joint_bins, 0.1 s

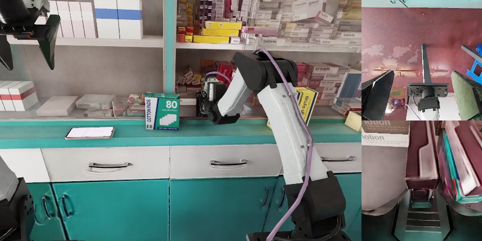R joints 12 137 77 49 9 0, 612 -165 34, 98 5 -17, 5 -100 2, 40. L joints 12 86 110 -87 6 9, 275 315 293, 45 -1 -89, 2 -100 2, 87. Camera -250 8 406, 89 -8 -44, -7 -100 3

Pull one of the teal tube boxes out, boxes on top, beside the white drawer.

128 129 129 128 128 128 116 128 128 128 128 128 128 255
